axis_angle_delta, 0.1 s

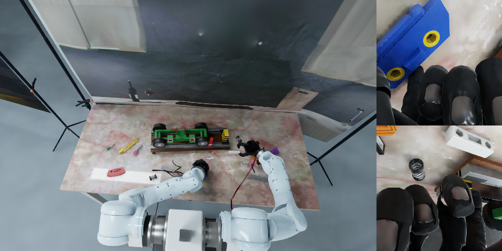R 496 -319 89, -1 63 -78, -100 -3 -1, 32, tips -34 -120 202, -8 -162 191, -7 -127 125, 12 -123 117, 18 -112 91. L 373 -76 15, -3 1 -100, 94 -34 -3, 46, tips -20 117 215, 2 164 205, 4 121 123, 13 120 110, 28 119 94. Camera -91 -23 1274, 54 3 -84, 5 -100 0

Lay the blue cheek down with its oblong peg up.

right position: 1.1 -0.6 -1.6; rotation: -1.00 0.06 0.08 7.1; gripper: 3.4
left position: 0.0 0.0 0.0; rotation: -0.87 -0.05 0.50 0.2; gripper: 6.2; thumb: -1.1 -0.7 0.1; index: -0.9 1.2 0.5
